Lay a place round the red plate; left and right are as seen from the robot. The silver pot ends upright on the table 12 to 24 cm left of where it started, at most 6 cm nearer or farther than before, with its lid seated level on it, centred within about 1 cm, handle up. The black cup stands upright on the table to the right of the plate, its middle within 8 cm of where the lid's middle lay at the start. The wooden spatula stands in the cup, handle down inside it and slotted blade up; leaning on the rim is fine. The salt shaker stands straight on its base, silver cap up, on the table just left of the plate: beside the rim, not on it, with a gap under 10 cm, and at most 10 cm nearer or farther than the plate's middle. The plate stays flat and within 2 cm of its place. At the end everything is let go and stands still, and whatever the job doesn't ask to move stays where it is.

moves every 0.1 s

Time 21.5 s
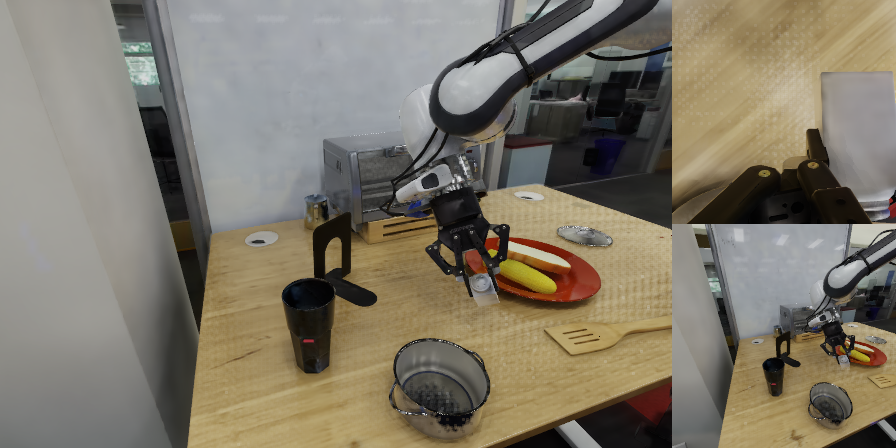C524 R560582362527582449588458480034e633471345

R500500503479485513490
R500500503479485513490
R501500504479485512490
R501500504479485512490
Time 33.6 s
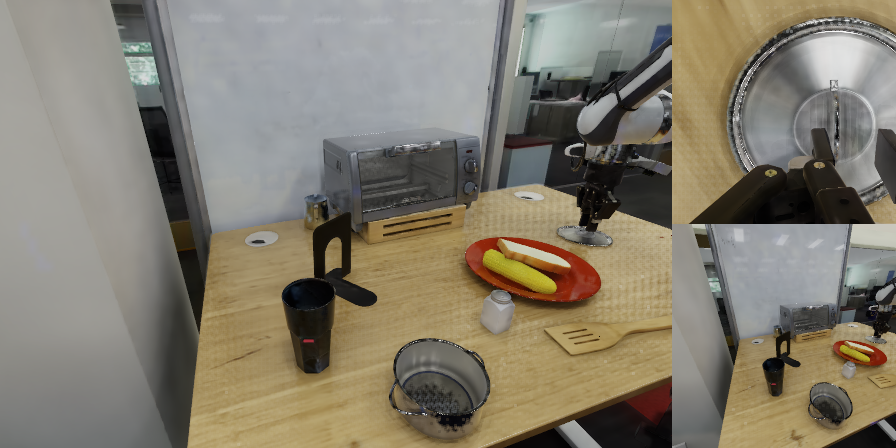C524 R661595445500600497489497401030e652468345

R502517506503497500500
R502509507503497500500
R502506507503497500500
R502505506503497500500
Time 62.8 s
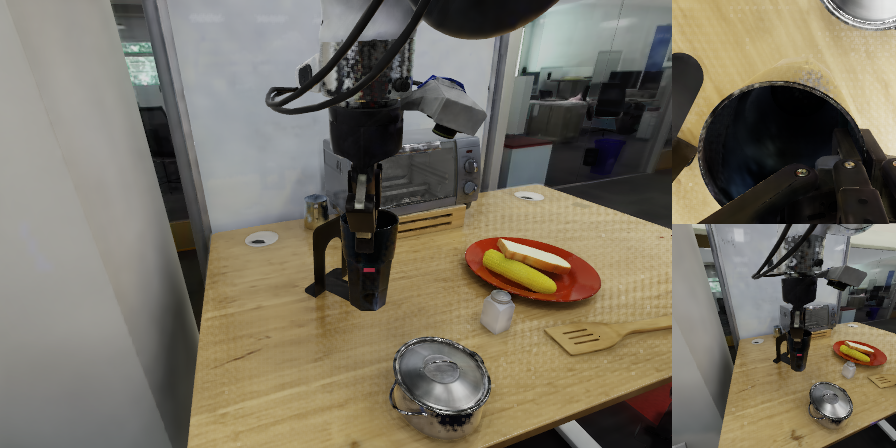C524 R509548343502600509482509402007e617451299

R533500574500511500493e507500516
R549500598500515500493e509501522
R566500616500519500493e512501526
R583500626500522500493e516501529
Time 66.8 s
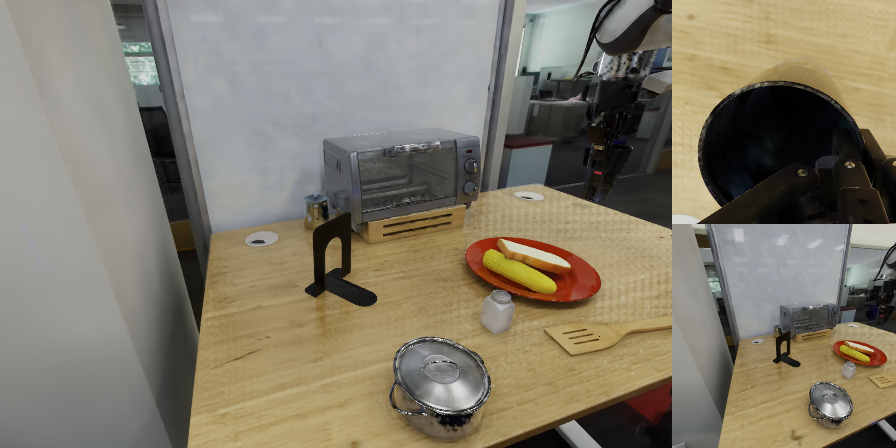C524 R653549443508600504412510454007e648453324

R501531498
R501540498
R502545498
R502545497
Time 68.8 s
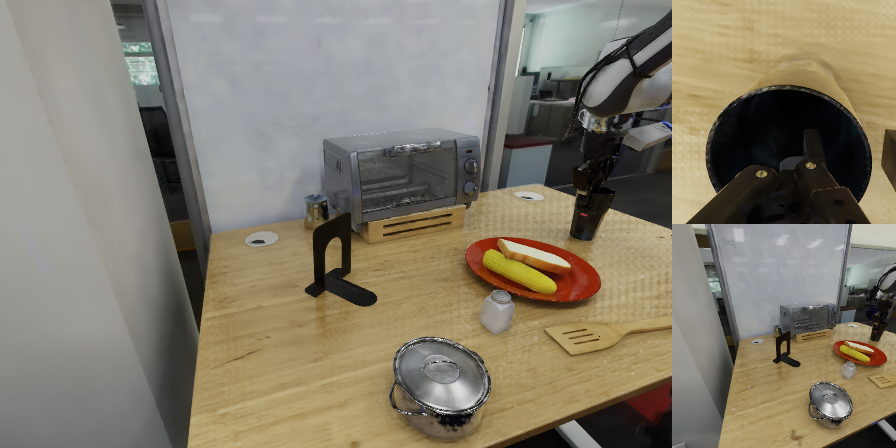C524 R654574443509599505412510454036e648458332

R500462498500500500525
R500449496499500500526
R500448496498500500540
R499453497497500501540
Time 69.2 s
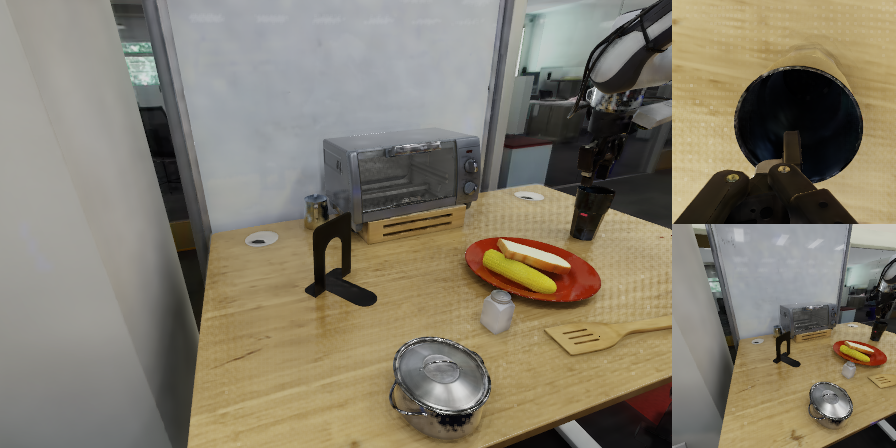C524 R654561443510599507411512455061e648455326

R498470499497500501532
R498486500497499501523
R497497501497499501514
R497502502497499501500
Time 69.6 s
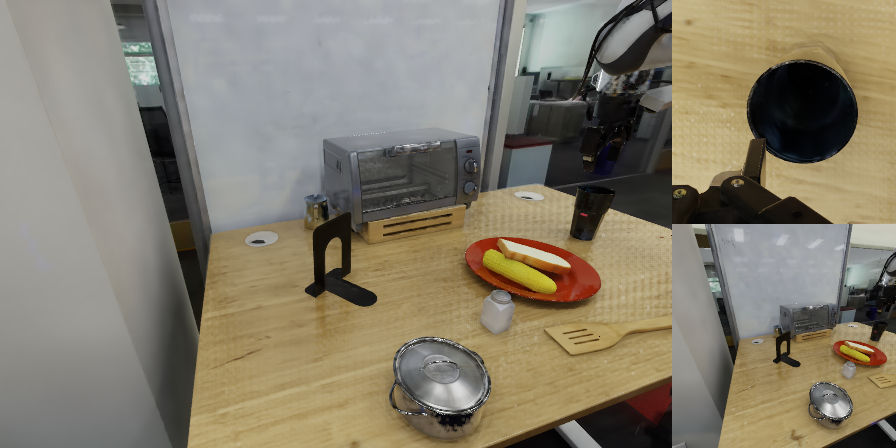C524 R654555442510599507411512456088e648453323

R497502502497499501500
R497502502497499501500
R498502503497499501500
R498501505
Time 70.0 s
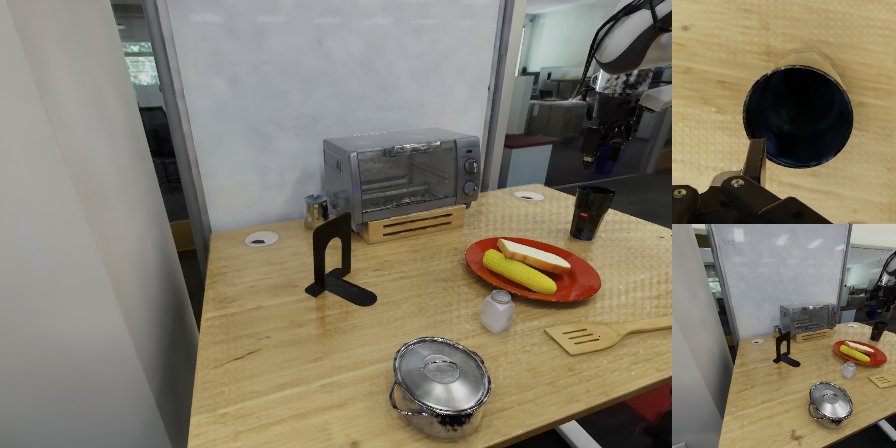C524 R654555442510599505411511455088e648453324

R498502505
R498502504
R498501502
R498500501
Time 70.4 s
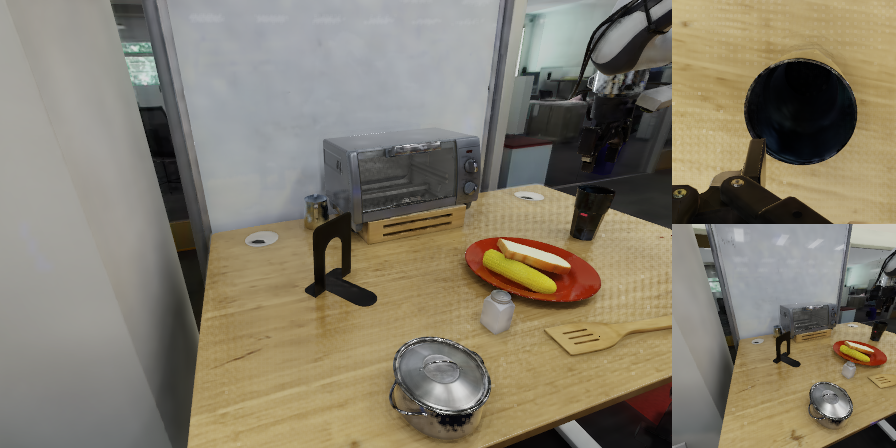C524 R654556443510599504412511454088e648454326

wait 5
R501500498
R501500498
R501500498
R501500498
R492503492499498500500e498498496
R470511475495490497500e492495490
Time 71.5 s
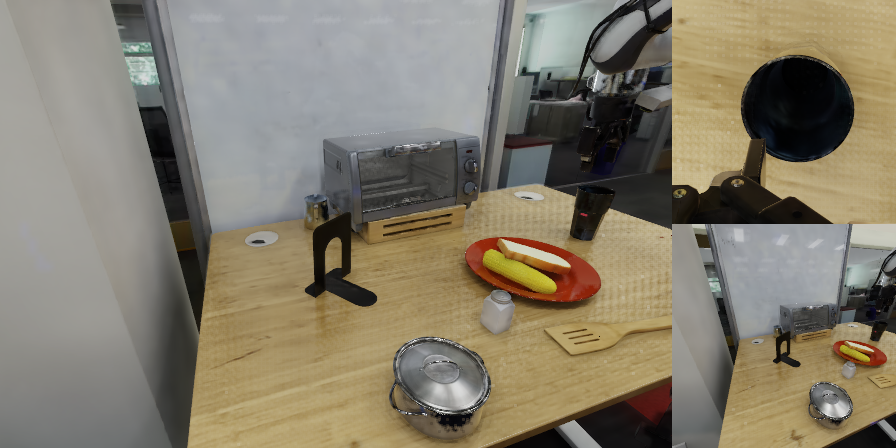C524 R653556443509600503412510453088e648454325

R441522449490479493500e485491480
R416532417486468487500e477486468
R434524428490473488500e481486469
R435525406489466484500e481483458
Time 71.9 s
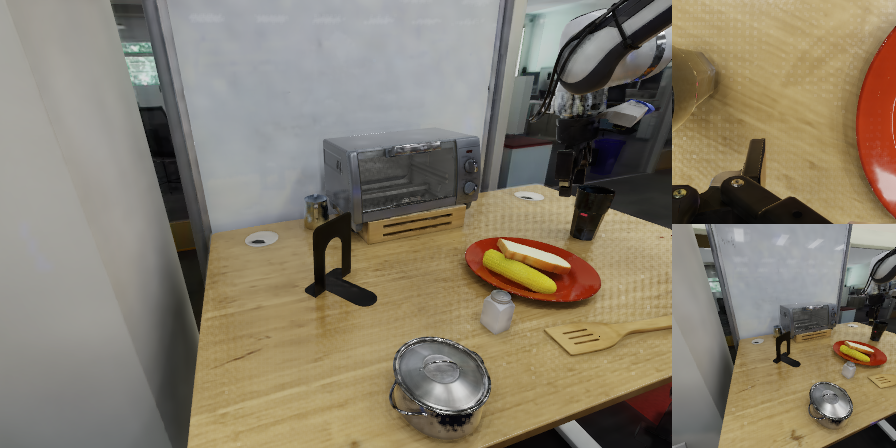C524 R629566425517598493429507430088e642452321

R446526386488459480500e484482449
R467518408491467483500e491485456
R472520394491462481500e494484449
R488518389491457478500e500485445
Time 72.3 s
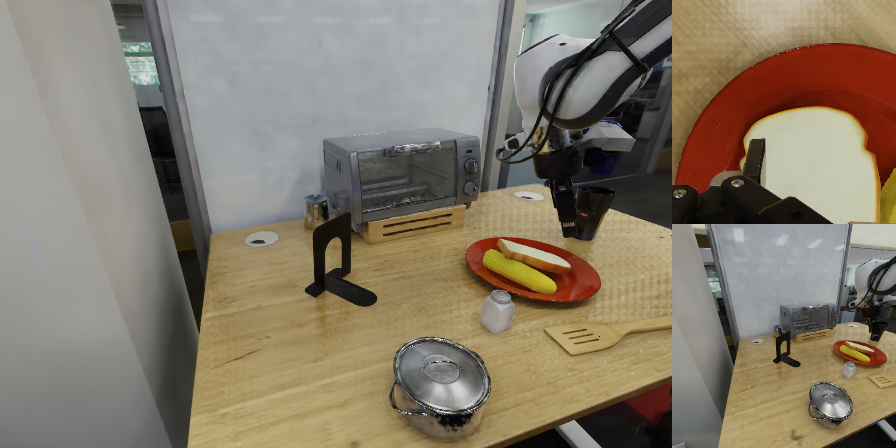C524 R614574395537592489461505408088e637449311

R500518383491451474500e504485441
R510514392493452475500e509487441
R519507415497459479500e513489447
R523500447499470485500e515492458
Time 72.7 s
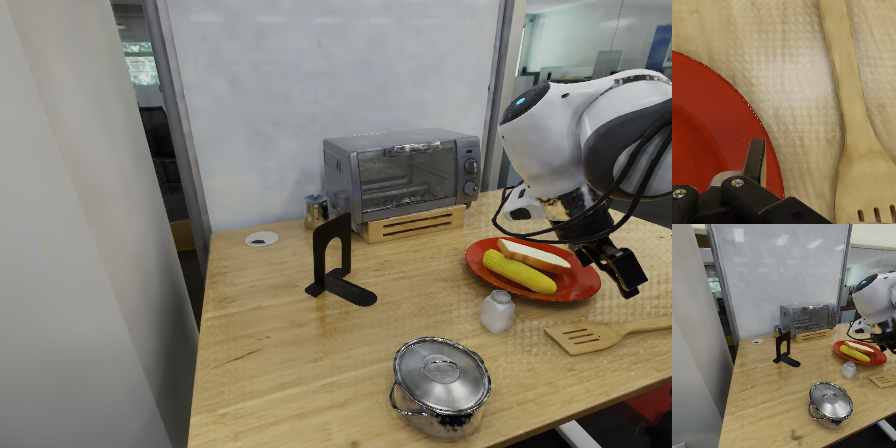C524 R613580362561579502505499400088e636446300

R520495476501482492500e515494470
R514493495502490497500
R509493504503494499500
R505494506503496500500
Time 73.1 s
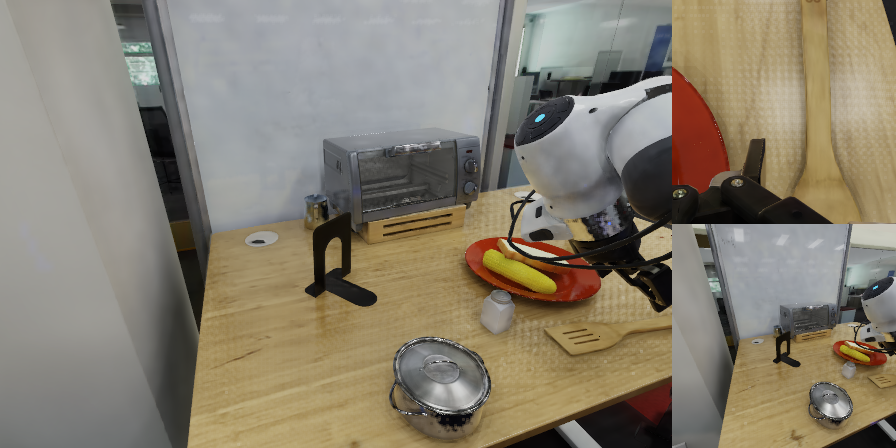C524 R616580358564577507515497401088e638445295

R505495505503497500500
R504496505503497500500
R504496504503498500500
R502498502
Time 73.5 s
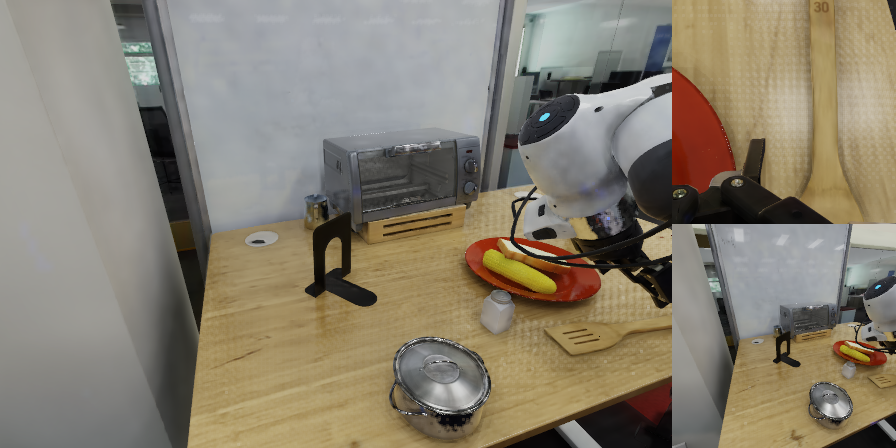C524 R617579359564576510517499401088e639445294

hold
hold
R497502500
R497502500
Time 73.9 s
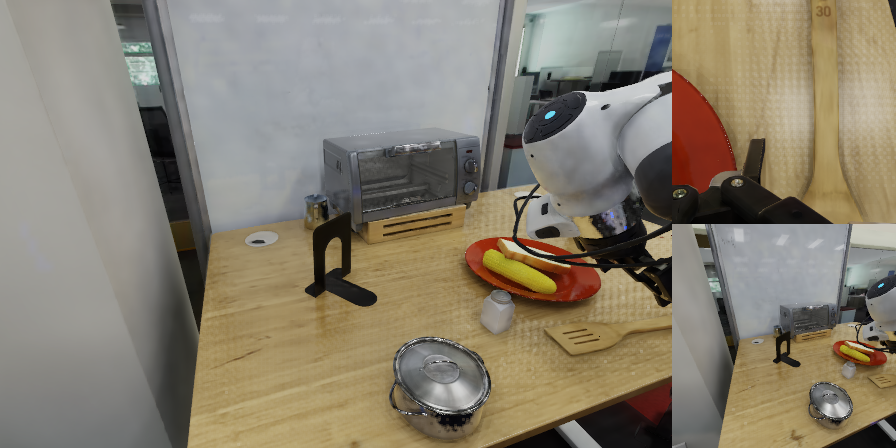C524 R618578359564576511518500402088e639445292

R498502500
R499502500
hold
hold
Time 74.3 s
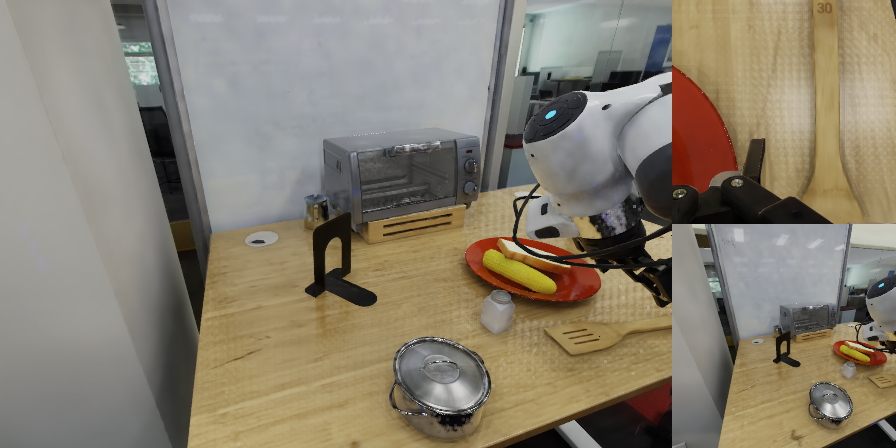C524 R617579359564576511518500402088e639445293

R503508501500501500460
R506515501500501500460
R510524502500501500460
R512531502499501500470
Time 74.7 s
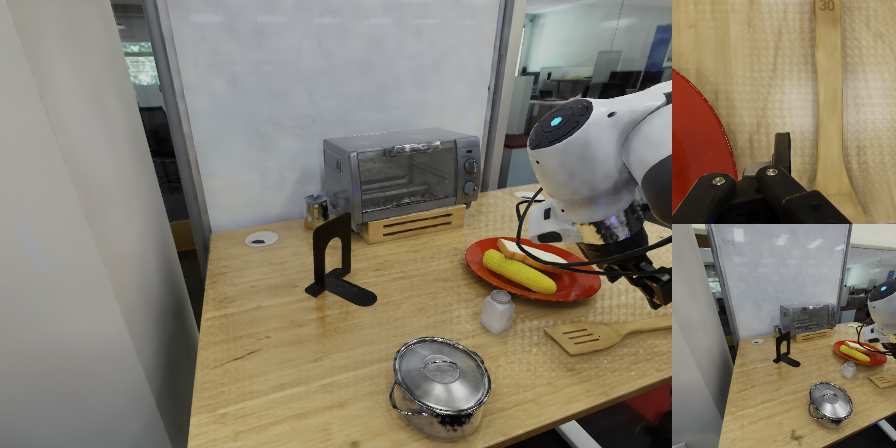C524 R619582359563577512518501402061e639445294

R513535503499502499480
R514536503499502499489
R512535504
R511533504
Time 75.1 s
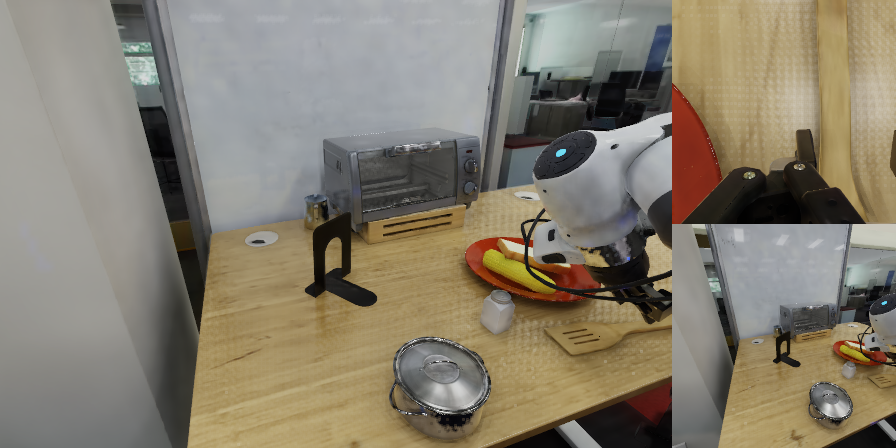C524 R623591359563576512518501402045e636446300

R509530503
R509528503
R506521503
R504514502
